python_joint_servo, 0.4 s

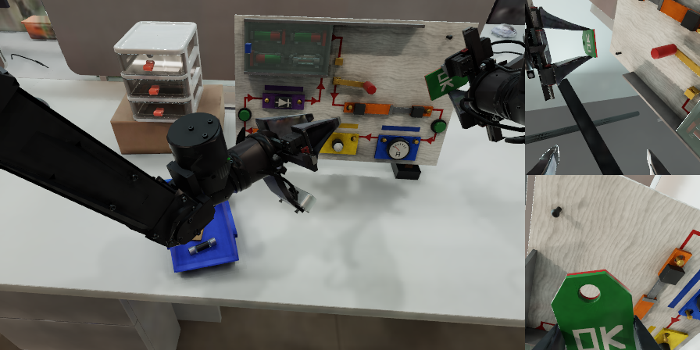R joints 8 83 60 6 0 63, 468 -243 251, 94 12 -32, -22 -47 -85, 44. L joints -36 105 46 70 18 156, 374 -29 225, 58 -80 16, 78 50 -38, 58. Camera -30 33 483, 74 3 -67, 5 -100 1
right.servo_j([0.137, 1.455, 1.044, 0.108, -0.004, 1.099])
right.gripper.move(0.044)
left.servo_j([-0.623, 1.841, 0.805, 1.230, 0.313, 2.720])
left.gripper.move(0.058)

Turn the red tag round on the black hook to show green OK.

right.servo_j([0.138, 1.462, 1.050, 0.122, 0.017, 0.739])
right.gripper.move(0.033)
left.servo_j([-0.563, 1.647, 0.645, 1.111, 0.273, 2.734])
